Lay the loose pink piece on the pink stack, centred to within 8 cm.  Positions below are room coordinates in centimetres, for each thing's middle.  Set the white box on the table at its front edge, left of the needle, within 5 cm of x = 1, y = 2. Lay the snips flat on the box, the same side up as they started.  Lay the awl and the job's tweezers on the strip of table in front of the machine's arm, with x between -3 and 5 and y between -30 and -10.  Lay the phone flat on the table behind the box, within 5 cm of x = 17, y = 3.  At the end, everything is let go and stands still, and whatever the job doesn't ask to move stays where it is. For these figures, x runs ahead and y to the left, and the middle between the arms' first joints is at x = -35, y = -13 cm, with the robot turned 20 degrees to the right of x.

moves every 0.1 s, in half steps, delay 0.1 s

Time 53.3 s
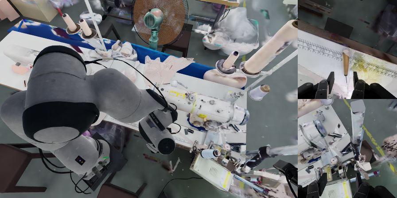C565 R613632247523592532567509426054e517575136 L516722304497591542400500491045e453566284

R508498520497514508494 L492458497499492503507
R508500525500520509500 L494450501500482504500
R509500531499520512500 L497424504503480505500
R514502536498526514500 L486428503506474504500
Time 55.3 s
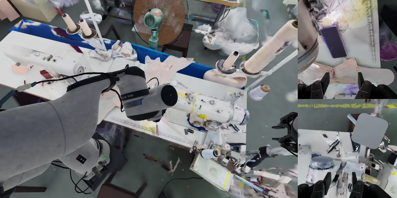C565 R628644281505599514474515404043e548559181 L485678329465589530449509414058e423562246

R525524536495522507500 L463482555499480489500
R529530535496520509500 L465484554498482488500
R531530534495520507500 L468488550500482487500
R530532536493522508500 L463488555500482487500
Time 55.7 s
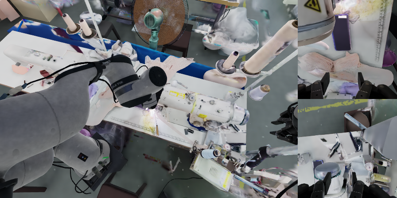C565 R634650288501599510458510410043e557561189 L478675340468591526464513408058e423562246

R519520524496514505500 L475494535500490491500
R520522521496512505500 L474494533500490491500
R524530524496516505500 L467494542500484487500
R532546535495518507500 L453492558498482483500
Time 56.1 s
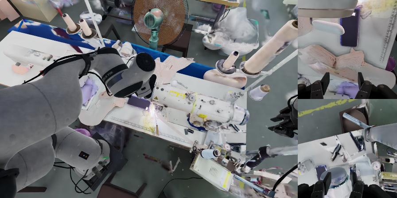C565 R638655293498600507447505415043e565564196 L472673349473593523475517404058e422561246

R523532527496512505500 L474496536499492489500
R520526521496510505500 L475500531499492489500
R519532524496514505500 L463500537501486484500
R530554532495516507500 L444500553499484480500
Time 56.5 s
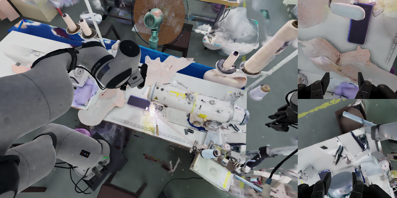C565 R643663298495600505438500421043e573569203 L464671357480596521487519403058e422561248

R523540522496510505500 L470502529499492489500
R518530518496508502500 L476502524499492489500
R516538519497512504500 L462502531501488484500
R524566528496514505500 L439504543500486478500
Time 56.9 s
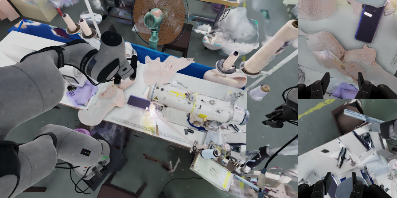C565 R647672303492600503432496427043e580575210 L456671365488597520498520402058e421561250

R520548521497510504500 L465506525500494487500
R512536519499508503500 L471506517498494488500
R508540516499510503500 L459506521499488485500
R513570520497512504500 L435508531501486479500
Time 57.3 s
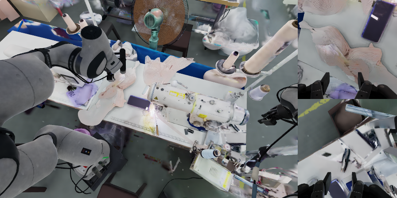C565 R651682307489599502426493433043e585581216 L447672370498598519508519402058e419560251

R511550517499508503500 L463508519500492487500
R504538512501506502500 L470510511500494487500
R497544508503508501500 L455510514500488482500
R497576511501510502500 L432514517501486479500
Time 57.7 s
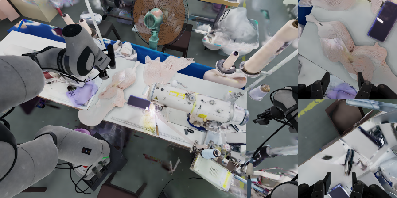C565 R652691309487599502423491437043e588586220 L439673374506598519517518403058e417560253

R500554509500506500500 L460510509501494488500
R493536504502504499500 L467510506501494488500
R485538501504506500500 L453514504500486482500
R479564498504508500500 L428520504502486479500
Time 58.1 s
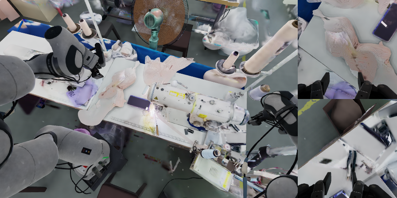C565 R651704311487599503419491442043e590590222 L427675376517596521529515406058e414560255

R491542500 L436520497503486480500
R498506501 L443522494502486481500
R501488502 L437524492502486481500
L463514499501492488500
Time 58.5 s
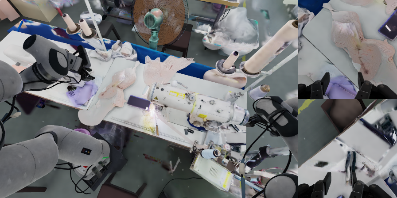C565 R649711311487599506418493444043e590591223 L412680375528593525542511410058e410561256

R500504500 L468514494503492489500
L457520491502484486500
L431530479504482482500
L463518490504492491500
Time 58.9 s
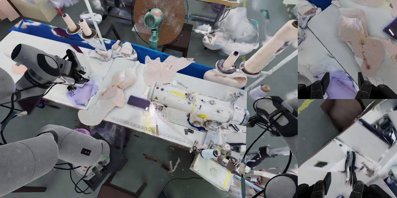C565 R649711311487599505418492444043e590591223 L404683373534590528550508414058e407561257

L471518492504490491500
L458526488503482489500
L444532479505484488500
L452530484506482490500
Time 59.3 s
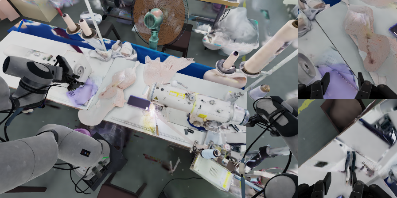C565 R649711311487599505418492444043e590591223 L393688369538585535561505421058e404562258

L451534492506478490500
L453536488507482492500
L456538493508480494500
L450542499508474494500
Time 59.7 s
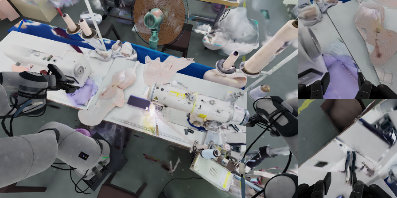C565 R649711311487599505418492444043e590591223 L383695366539581545572503431058e400563261

L456542498507478496500
L461540507509480495500
L456544511509476495500
L460546509510478497500
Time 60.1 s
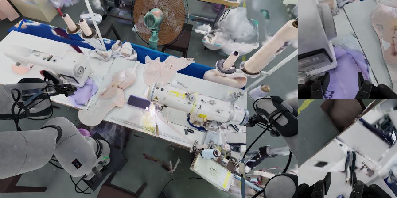C565 R649711311487599505418492444043e590591223 L375704366533577555584503445058e391566264

L469536514506484499500
L472526515504488498500
L477522516502490499500
L482518514503490501500
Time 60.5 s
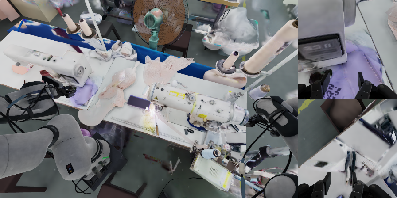C565 R649711311487599505418492444043e590591223 L369711368528574561589503455058e376576262

L484514508504492500500
L486512507503494501500
L486510507
L490510507500496500500
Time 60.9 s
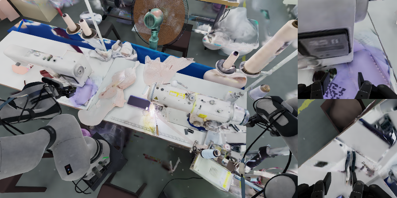C565 R649711311487599505418492444043e590591223 L366714370525573564591503460058e369582260

L488508508502494499500
L486508507503494501500
L491506505
L494502501
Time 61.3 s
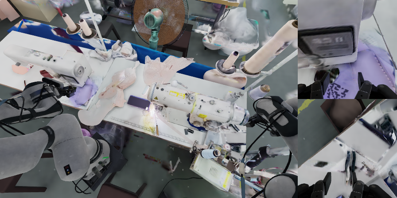C565 R649711311487599505418492444043e590591223 L365716371524572565593503463058e365585259

L496498500
L496498500
hold
hold
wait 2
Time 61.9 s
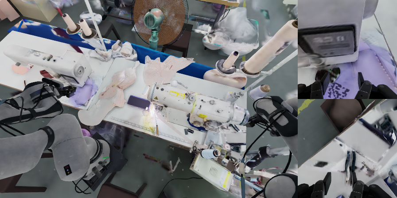C565 R649711311487599505418492444043e590591223 L364717371523572565593504463058e364586259

hold
R489520497502502499500
R478542493504504500500
R475550495505504497500
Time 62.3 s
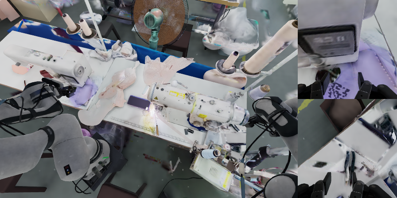C565 R648713310487599506417493444043e590591223 L364717371523572565593504463058e365586259

R480540497505504497500
R482530500
R486532498
R491522500502502499500
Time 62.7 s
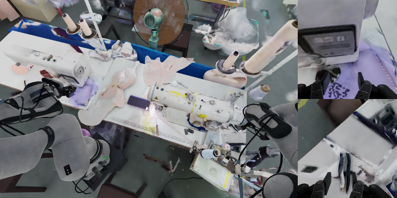C565 R644722310488599509416495446043e590592224 L364717371523572565593504463058e365586259

R495518503
R496516500
R496520500
R498518501
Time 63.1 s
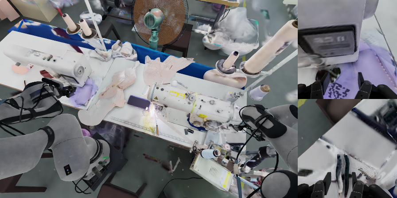C565 R643726310488599509416495447043e590593225 L364716372523572565593504463058e365586259

R498508501
R498508501
R498512501
R500516500
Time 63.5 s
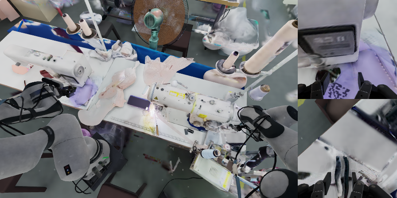C565 R642729310488599510415495447043e591594226 L364716372523572565593504463058e365586259

R501512502
R501504502
hold
hold
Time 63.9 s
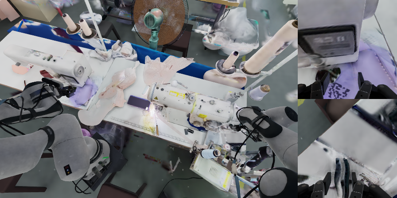C565 R642731310489599510415495447043e591596226 L364716372523572565593504463058e365586259

hold
R498500501500500500460
R498500501500500500460
R500500500500500500460
R498502496500500500469
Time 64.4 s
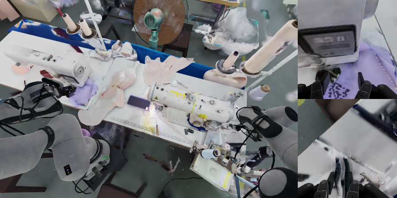C565 R643730310489599510415496447030e591596226 L364716372523572565593504463058e365586259

R498502496500500500472
R498502496500500500472
R499502498500500500472
hold
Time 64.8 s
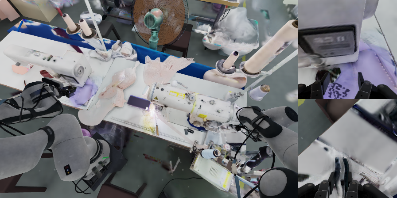C565 R642730310489599510415496447028e591595226 L364716372523572565593504463058e365586259

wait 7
R500490496
R503478492
R508466489
R512458489
R508474494
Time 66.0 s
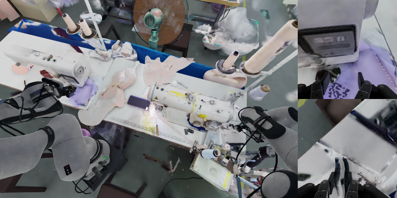C565 R643727308489599510415496447028e591593225 L364716372523572565593504463058e365586259

R503490501
R501498506
R503494505
R505492504
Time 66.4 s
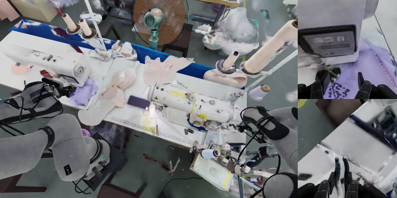C565 R644725307489599510416495447028e590592224 L364716372523572565593504463058e365586259

R501494502
hold
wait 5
R508488507497500499490
R516474514496498500490
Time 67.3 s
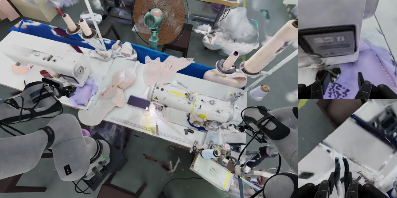C565 R644724307489599510415496447028e590592224 L364716372523572565593504463058e365586259

R527458522494498501490
R530452523494498501490
R532438524493496499490
R529424526492496497490
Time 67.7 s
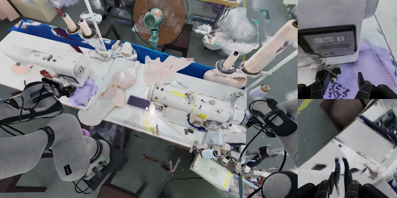C565 R649714312488599507416493446028e590592224 L364716372523572565593504463058e365586259

R521406523494496496490
R514400518495496498490
R501394506
R491394500499498498490
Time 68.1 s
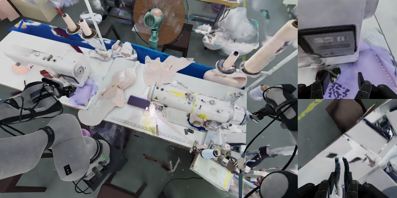C565 R653694316489599503418492443028e588590224 L364716372523572565593504463058e365586259

R474406493501496497490
R462416488503496496490
R454432481
R448442477503498496490
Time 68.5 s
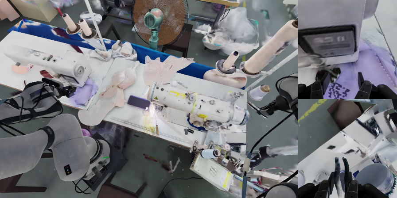C565 R647673315490599504419494441028e582581219 L364716372523572565593504463058e365586259

R442458476
R442470476504498498490
R450478476
R447482476504496498490
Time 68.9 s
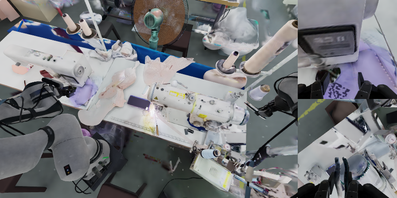C565 R635664310491599505420496440028e573572210 L364716372523572565593504463058e365586259

R441484477
R435488475502496499490
R460494483
R460498484
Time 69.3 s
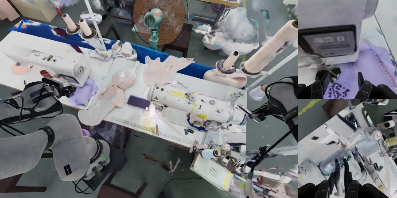C565 R623660305492599506422497438028e565566202 L364716372523572565593504463058e365586259

R449502484503498501490
R430498478504496498490
R455496483
R459504485
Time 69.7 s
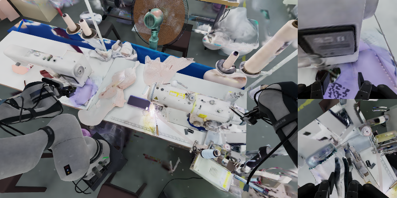C565 R612659301492599507423498436028e559562196 L364716372523572565593504463058e365586259

R451512487503498501490
R436512486
R437510483502496499490
R439516486
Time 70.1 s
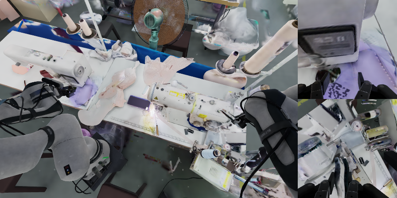C565 R601661298491599508424498435028e553560190 L364716371523572565593504463058e365586259

R452516493
R452518493502498499490
R447522493
R434530494503496501490
